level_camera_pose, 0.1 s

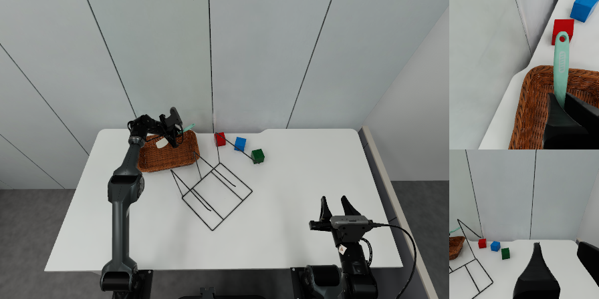R 322 687 281, 0 10 100, 100 -3 1, 51. L -191 933 702, 47 78 41, 44 20 -88, 13. Camera 1067, 1 83 55, 100 -2 0
R581672320500510600600497501051 L452733426547578541544520412013

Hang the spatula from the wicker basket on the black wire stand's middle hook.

R575654325489478597599494510050 L461714423556569546542524413009
